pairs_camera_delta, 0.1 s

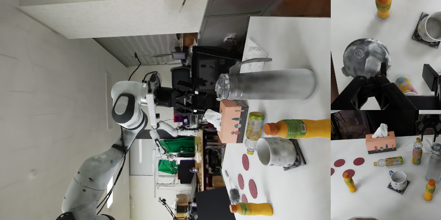R 131 -28 559, 95 14 -26, 7 76 64, 54. Camera 386, -100 2 7

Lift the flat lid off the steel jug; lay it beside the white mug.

position x=-13 y=-10 z=-15 rotation rx=+6.8 ry=-6.3 rz=-5.0 grip=-1
